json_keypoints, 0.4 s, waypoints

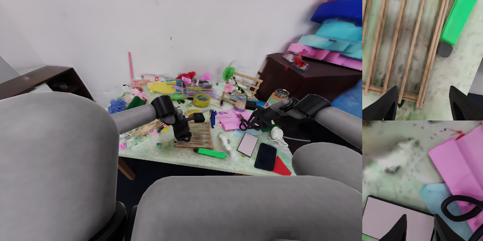R 453 -288 113, 16 41 -90, 93 -37 0, 27. L 396 34 102, 7 -36 -93, -98 -18 0, 52. Base. Camera 64 60 553, 69 0 -72, 0 -100 0
{"right": {"points": [432.9, -337.2, 221.3, 430.5, -279.6, 113.4, 474.6, -297.4, 113.4]}, "left": {"points": [387.5, 77.3, 213.7, 360.3, 27.5, 101.9, 431.6, 40.7, 102.2]}, "base": [0.0, 0.0, 0.000]}

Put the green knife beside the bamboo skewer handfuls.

{"right": {"points": [432.9, -337.4, 221.5, 430.5, -279.8, 113.6, 474.5, -297.6, 113.5]}, "left": {"points": [359.0, -74.2, 180.7, 315.5, -108.8, 68.2, 387.7, -122.7, 68.6]}}
